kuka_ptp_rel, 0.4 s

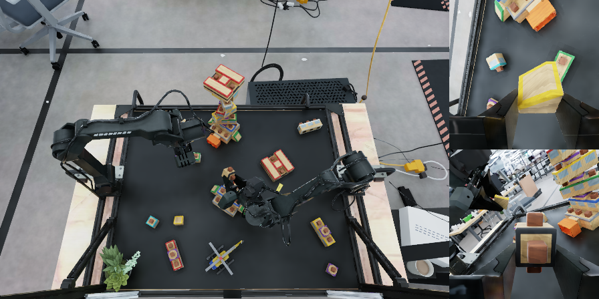R joints 22 116 60 34 73 52, -6 4 143, 79 60 -10, 47 -71 -52, 31. L joints 12 91 80 -70 -22 -4, 124 165 170, 39 -8 -92, -89 -31 -35, 31. Camera -295 17 1010, 41 0 -91, 0 -100 0

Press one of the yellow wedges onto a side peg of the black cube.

R: GRIP(0.0)
L: PTP_REL {A1 -1.68, A2 2.23, A3 2.96, A4 2.63, A5 1.96, A6 -5.62}
L: GRIP(0.0)
